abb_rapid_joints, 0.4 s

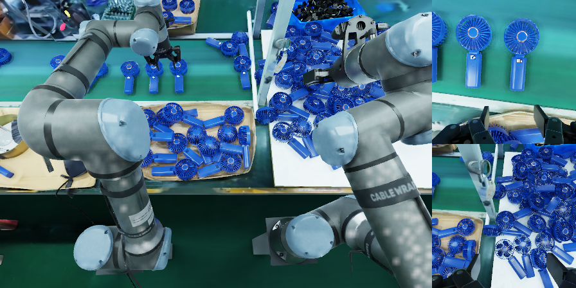R joints -71 -54 -112 -77 82 16, 378 -354 418, 47 2 -88, 2 -100 -1, 87. L joints -93 -118 -78 -71 91 -9, 680 134 180, 6 1 -100, 9 -100 0, 63. Camera -40 -49 948, 42 -1 -91, -5 -100 -2
T_ROB_R: MoveAbsJ [-71.1,-54.1,-112.2,-76.6,82.2,16.0], vmax, fine, tool0;
T_ROB_R: g_MoveTo 87.4;
T_ROB_L: MoveAbsJ [-93.3,-117.7,-78.0,-71.2,90.7,-9.0], vmax, fine, tool0;
T_ROB_L: g_MoveTo 63.4;

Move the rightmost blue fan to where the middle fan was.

T_ROB_L: MoveAbsJ [-93.2,-117.4,-78.1,-71.3,90.6,-8.9], vmax, fine, tool0;
T_ROB_L: g_MoveTo 63.0;
